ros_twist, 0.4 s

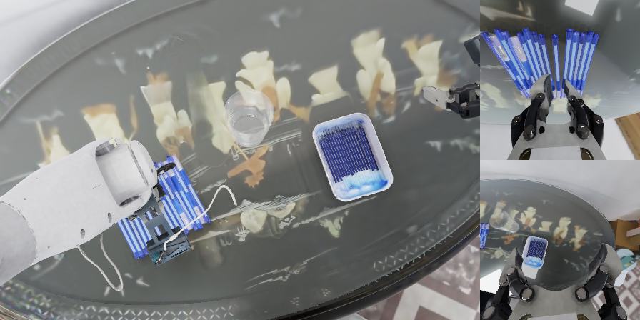R 458 -343 273, 79 22 -57, 28 -96 2, 126. L 407 185 29, 0 0 -100, -28 96 0, 21. Camera 171 56 1029, 28 -6 -96, -22 -98 0

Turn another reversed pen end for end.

right_twist: {linear: {x: 0.000, y: 0.000, z: 0.000}, angular: {x: 0.00, y: 0.00, z: 0.00}}
right_gripper: {position: 0.126}
left_twist: {linear: {x: 0.001, y: 0.000, z: -0.002}, angular: {x: 0.00, y: 0.00, z: 0.01}}
left_gripper: {position: 0.022}
